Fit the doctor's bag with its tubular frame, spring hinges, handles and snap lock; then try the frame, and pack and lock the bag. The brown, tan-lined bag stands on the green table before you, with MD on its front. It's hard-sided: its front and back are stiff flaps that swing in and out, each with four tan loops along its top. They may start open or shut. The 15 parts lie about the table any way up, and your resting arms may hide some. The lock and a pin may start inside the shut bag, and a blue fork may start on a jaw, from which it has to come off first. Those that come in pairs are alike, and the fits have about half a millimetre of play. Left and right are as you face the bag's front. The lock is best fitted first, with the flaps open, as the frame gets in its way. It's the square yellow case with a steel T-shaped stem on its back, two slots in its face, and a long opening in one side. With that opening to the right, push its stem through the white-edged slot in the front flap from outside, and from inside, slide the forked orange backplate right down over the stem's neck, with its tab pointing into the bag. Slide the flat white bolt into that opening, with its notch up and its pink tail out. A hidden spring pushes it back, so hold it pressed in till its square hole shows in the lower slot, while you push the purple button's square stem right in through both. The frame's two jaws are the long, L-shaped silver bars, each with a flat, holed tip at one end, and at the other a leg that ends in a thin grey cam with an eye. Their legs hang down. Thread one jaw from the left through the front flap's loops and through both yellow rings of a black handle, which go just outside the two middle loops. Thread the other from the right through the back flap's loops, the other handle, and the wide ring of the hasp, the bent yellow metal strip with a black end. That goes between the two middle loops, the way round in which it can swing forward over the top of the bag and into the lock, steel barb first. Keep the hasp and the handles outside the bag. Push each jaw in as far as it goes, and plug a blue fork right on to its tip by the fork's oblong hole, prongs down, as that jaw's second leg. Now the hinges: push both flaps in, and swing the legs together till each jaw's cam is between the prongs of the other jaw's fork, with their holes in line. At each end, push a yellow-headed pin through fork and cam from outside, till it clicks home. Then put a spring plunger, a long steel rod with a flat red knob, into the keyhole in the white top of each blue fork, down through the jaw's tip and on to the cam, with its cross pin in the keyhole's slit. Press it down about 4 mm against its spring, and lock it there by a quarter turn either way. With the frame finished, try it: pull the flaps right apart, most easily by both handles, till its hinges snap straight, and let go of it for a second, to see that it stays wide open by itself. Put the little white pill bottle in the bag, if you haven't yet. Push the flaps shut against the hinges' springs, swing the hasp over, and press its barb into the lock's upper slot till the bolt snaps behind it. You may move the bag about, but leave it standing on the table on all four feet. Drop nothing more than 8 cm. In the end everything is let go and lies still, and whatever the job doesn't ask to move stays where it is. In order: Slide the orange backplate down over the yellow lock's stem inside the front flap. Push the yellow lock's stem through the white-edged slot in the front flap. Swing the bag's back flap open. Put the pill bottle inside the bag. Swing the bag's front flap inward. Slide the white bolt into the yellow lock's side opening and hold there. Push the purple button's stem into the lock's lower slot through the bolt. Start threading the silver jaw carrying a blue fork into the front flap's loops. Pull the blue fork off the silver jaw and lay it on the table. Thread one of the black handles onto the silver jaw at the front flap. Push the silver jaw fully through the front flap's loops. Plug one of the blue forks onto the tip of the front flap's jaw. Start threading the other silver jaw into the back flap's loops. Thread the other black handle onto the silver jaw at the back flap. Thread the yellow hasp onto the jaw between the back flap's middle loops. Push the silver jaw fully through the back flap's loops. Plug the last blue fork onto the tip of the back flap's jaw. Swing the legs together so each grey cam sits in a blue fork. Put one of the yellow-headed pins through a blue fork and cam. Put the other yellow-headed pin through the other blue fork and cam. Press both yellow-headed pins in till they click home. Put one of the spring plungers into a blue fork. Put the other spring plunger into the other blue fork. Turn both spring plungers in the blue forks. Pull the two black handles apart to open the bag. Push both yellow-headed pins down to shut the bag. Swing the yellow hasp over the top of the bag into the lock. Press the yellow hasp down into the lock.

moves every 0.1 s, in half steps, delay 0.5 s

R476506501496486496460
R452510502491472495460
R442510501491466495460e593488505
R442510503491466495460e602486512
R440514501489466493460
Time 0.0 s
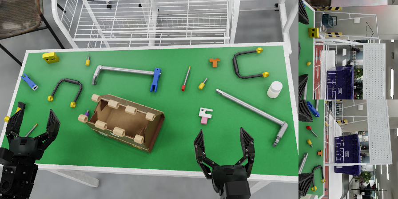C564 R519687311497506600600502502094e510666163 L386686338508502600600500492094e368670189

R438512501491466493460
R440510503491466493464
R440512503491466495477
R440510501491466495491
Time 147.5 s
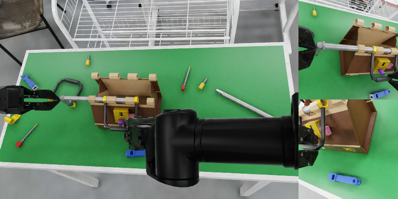C564 R453696313452580536496538408011e553609265 L400691339553579530494539408000e322615248

L516494498
L518494498
L520494500
L522494499
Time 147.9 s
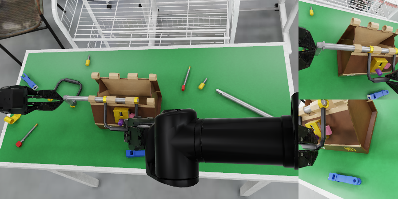C564 R453696313452580536496538408011e553609265 L403691338554579530494539408000e323615249

L518494500
L522494497
L524494497
L518494498
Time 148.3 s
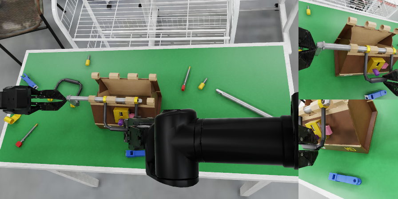C564 R453696313452580536496538408011e553609265 L405691338554579530494539408000e323616250

L508494499
L504494500
L504494500
L502494500
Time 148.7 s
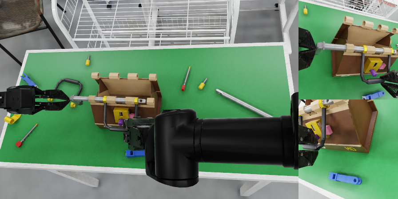C564 R452696313452580535496538408011e553609265 L409691338554579530494539408000e324617251

L502494500
L502496502
L502496502
L502496502
L502496502
L502496502
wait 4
R500500500500500500514 L514500498
R500500500500500500514 L528500499
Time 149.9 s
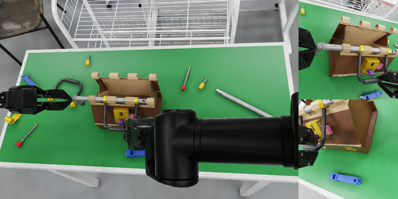C564 R452696313452580535496538408011e553609265 L410690338554579530494539408000e325617252

R500500500500500500512 L536500498
R500500498500500500506 L528500499
L520500500
L516500500
L514500500
L514502500
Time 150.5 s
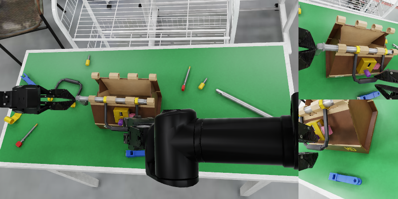C564 R452696313452580536496538408022e553609265 L414690338554579530493539408000e326618254

L512502501
L514500498
L514500498
L510500499
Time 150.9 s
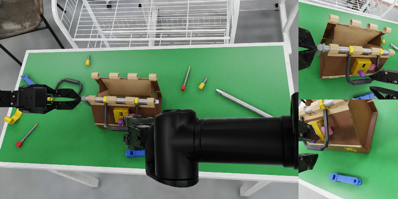C564 R452696313452580536496539408023e553609265 L418690338554579530493539408000e327619256

L508500497
L507500495
L507498495
L507498495
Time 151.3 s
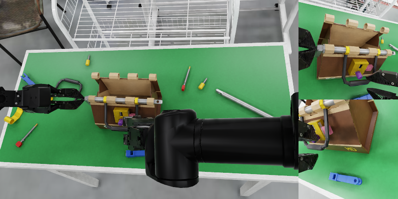C564 R452696313452580536496538408023e553609265 L420691338554579530494539408000e328620257

L507500495
L507500495
L507500495
L507498495
L507498495
R506480495 L478480501
R513458490 L448460506500500502500
R511450495 L424474525503500512540
R509456495 L427498531504504518540
R509462495 L433512528500506518536
R504476500 L431516528500506520517
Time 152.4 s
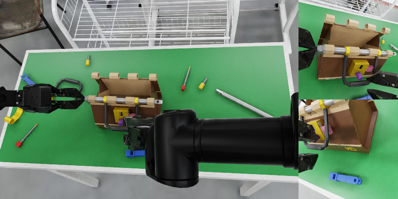C564 R453695312452580535496538408023e553609265 L420690338554579530494539408000e328620257

R500490500 L431520530503506522506
L433522528501506522500
L433522530501508522500
L431522532501508524500
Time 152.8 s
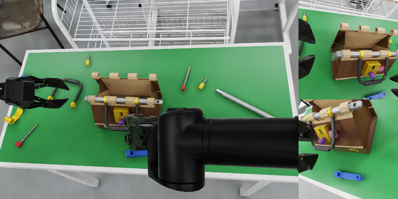C564 R456686310452581535496538408023e556605262 L406686342547583529486539409036e326616255

L435522530501506522500
L439522529503508522500
L433524532503508526500
L443520527501506522500e514516515
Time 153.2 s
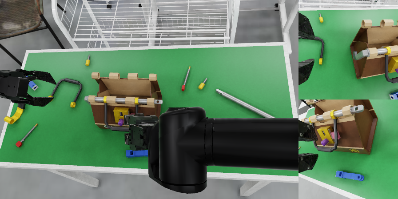C564 R456686310452580535496538408023e557604261 L392690348535589528474538411042e327616256

L445520528501508522500e516518518
L441524533501508526500
L451522526500506520500
L453520528501508522500
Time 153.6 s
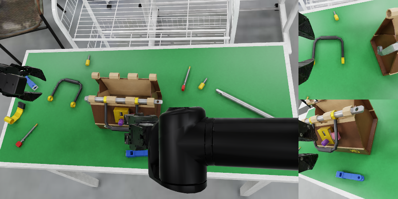C564 R456685310452580536496538408023e557604261 L379694355521594528462534414042e329617260

L439524533501510530500
L460520523500506520500
L461520525500506520500
L452524534503510528500
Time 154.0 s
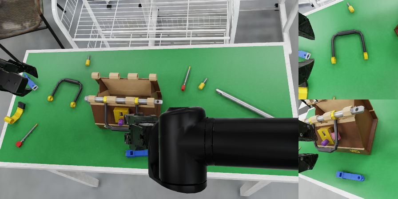C564 R456685310452580536496538408023e557604261 L370698361508596527452528417042e333620264

L466518520500506520500
L470518518500506518500
L467516524503508522500
L470520522500508520500
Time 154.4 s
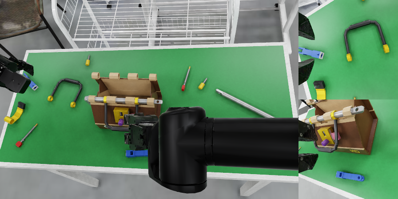C564 R456685310452580536496538408023e557604261 L360701367493596529443520420042e336620268

L479512512499504512500
L483508512501502510500
L482510514501504512500
L485512512501504510500
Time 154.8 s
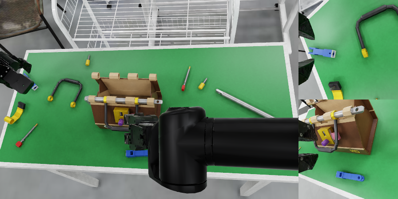C564 R456685310452580536496538408023e557604261 L354705372480593531435511424042e341621273

L485508508501502510500
L485508508501502510500
L487508510501504508500
L485508510501504508500
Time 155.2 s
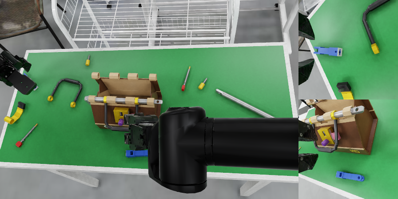C564 R456685310452580536496538408023e557604261 L351707375473591532432506427042e344622275

L487506506501502508500
L494504503
L496502500
L496502500
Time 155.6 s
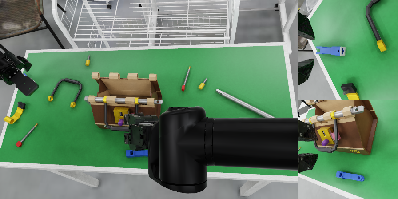C564 R456685310452580536496538408023e557604261 L349708377469589533430502429042e346623277

L496502500
L496502500
L496500498
L496500498
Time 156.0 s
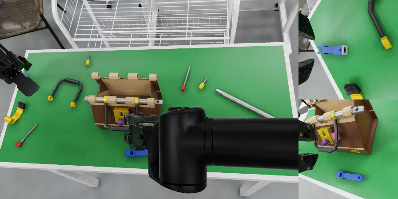C564 R456685310452580536496538408023e557604261 L347709378467588534429500429042e347623278

hold
L496502500
L496502500
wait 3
L496518502
L493530505
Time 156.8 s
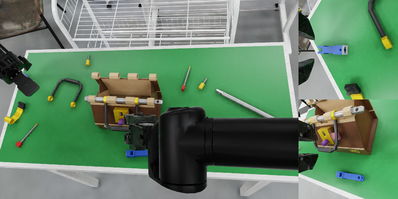C564 R456685310452580536496538408023e557604261 L347709378466588534429500429042e347623278

L492530499
L492524499498498500500
L496522502
L496522500
L494520499
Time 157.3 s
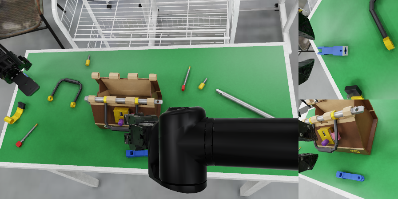C564 R456685310452580536496538408023e557604261 L347711379466588535429501429042e348624278

L494518499
L496516500
L496516500
L498514498
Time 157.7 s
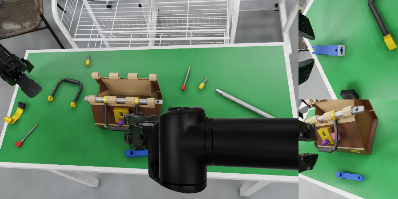C564 R456685310452580536496538408023e557604261 L346715379466588534430501429042e351626280

L498508498
L500504498
L500502498498500500460
L500502498498500500460
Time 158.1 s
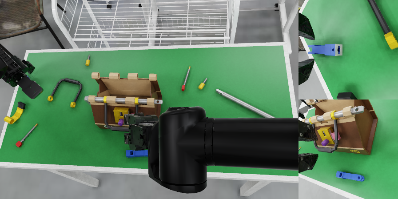C564 R456685310452580536496538408023e557604261 L345718380466588534430501429042e353627280

L500500500498500500468
L500500500500500500481
L500500500500500500481
L500500498500500500481
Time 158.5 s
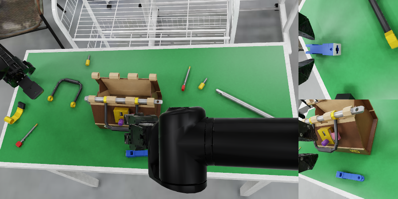C564 R456685310452580536496538408023e557604261 L345719380466588533430500429033e353627281

hold
hold
hold
hold
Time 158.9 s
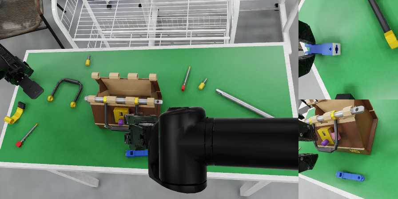C564 R456685310452580536496538408023e557604261 L345719380466588533430500429020e354627281

hold
hold
hold
R502494504490512503510 L502470498
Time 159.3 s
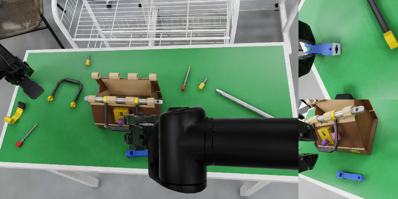C564 R456685310452580536496538408023e557604261 L345719380466588533430500429020e353626280

R503486508481522508510 L505440493
R499484512489516507508 L508448503
R501488510491516505500 L530458499501504494490
R503490506487520506500 L545456485499504494490
R501486510489518507500 L547448489501504494490
R503488510489516507500 L563462489501506490490
R505490507487518506500 L569474486499508488490
R503488510487520506500 L575478485499508488490
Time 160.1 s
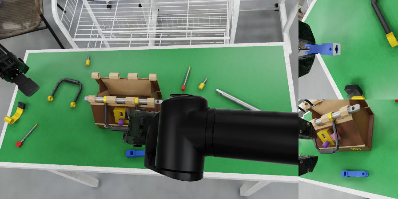C564 R456683310453582533482527405032e557604262 L346711377467589532430499429020e348623278

R501490508491512505500 L549484490499506494490
R501492508491512505500 L549482490499506492490
R503490506489516505500 L559480485499506490490
R503488508489518505500 L571474486499508488490
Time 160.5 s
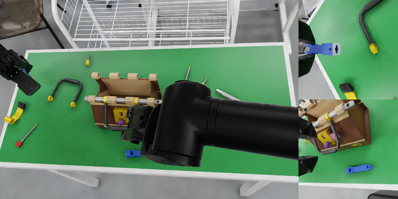C564 R457681312453583531469517407033e556604262 L357704374473591532427503431020e345621276

R501492506492512503500 L549482490499506492490
R503492508490512503500 L547480491499504492490e500508498
R503490506487516506500 L559476485499506490490e500508498
R505486511489520507500 L574474481498508486490
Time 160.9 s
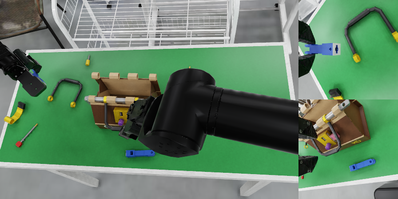C564 R457679312453583529460509409033e556603262 L367701371479592532425506434020e344621276

R503490508493512505500 L551482488499506492490
R503490508493512505500 L547482489499506492490
R505490506489516505500 L558476483499508488490
R507486509487518506500 L570470480498508486490
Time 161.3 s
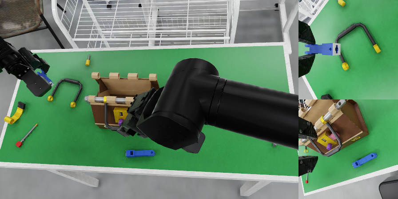C564 R458677313453584527449499414033e556603263 L379697368487594531423510437020e344621275

R505490509491514505500 L545478489499506492490
R507490509493514505500e502510498 L547476489499506492490
R509490505489516505500e504510498 L558470483499508488490
R509490507487518506500 L570464480498510486490
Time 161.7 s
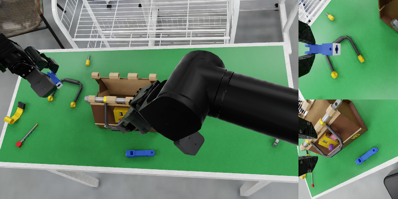C564 R458675314453584525441491420033e556603262 L391693365495595530421515441020e344621276

R507494507491512505500 L545474489499506490490
R509492507493514505500 L545474487499508490490
R511490505489518505500 L556468481498510486490
R513490507487518506500 L568462478498512484490
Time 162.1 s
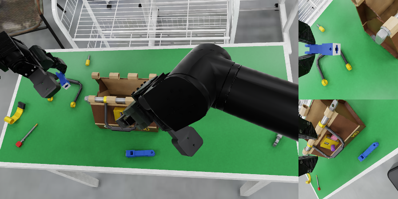C564 R460672315452585524433482428033e556603262 L401689361503596529420520444020e344621276

R509494507490512503500 L547474487499508490490e506510503
R511494507490514503500 L547474485499508488490e506512503
R513492507489518505500 L558474477498510484490
R515492508487520506500 L567468474498512482490
